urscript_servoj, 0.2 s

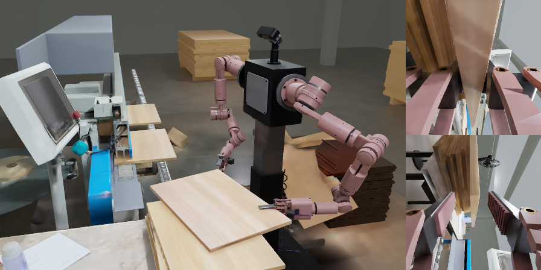R joints -88 102 30 -68 -136 27 47, 283 108 125, 56 83 -1, 0 0 100, 44. L joints -35 -53 133 -91 -46 -86 -65, 268 521 130, 96 -28 0, 0 0 100, 15. Camera 935 1679 923, -32 -88 -34, -94 34 0
servoj([-1.5446, 1.7779, 0.5162, -1.1896, -2.3741, 0.4657, 0.8227]) # right
rq_move(118) # right
servoj([-0.6195, -0.9201, 2.3279, -1.5846, -0.7992, -1.4928, -1.1388]) # left
rq_move(208) # left

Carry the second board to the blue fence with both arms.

servoj([-1.5091, 1.8134, 0.5172, -1.1344, -2.3692, 0.4761, 0.8383]) # right
rq_move(115) # right
rq_move(255) # left
